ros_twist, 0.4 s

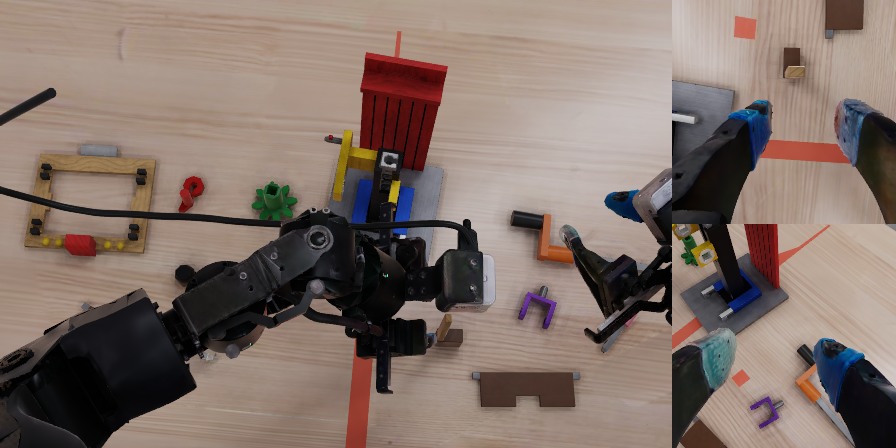R 311 -181 214, 61 59 -53, 70 -72 0, 43. L 242 -56 108, 2 -50 -87, -100 -6 1, 34. Camera 45 9 909, 33 3 -94, 9 -100 0

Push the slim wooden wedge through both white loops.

right_twist: {linear: {x: 0.000, y: 0.001, z: 0.000}, angular: {x: 0.00, y: 0.00, z: 0.00}}
right_gripper: {position: 0.043}
left_twist: {linear: {x: 0.008, y: -0.016, z: -0.047}, angular: {x: 0.02, y: 0.01, z: -0.02}}
left_gripper: {position: 0.027}
